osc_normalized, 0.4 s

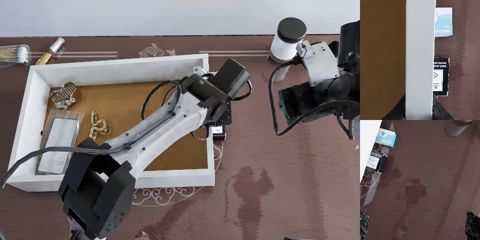R 298 -245 278, 43 9 -90, 26 -96 3, 88. L 353 -71 112, 34 -8 -94, -3 -100 7, 14. Camera -4 -1 860, 42 0 -91, -5 -100 -2

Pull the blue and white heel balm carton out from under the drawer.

[0.140, 0.155, -0.190, -0.006, 0.026, 0.346, -0.79, -0.001, 0.090, 0.245, -0.135, 0.011, -0.018, 1.00]
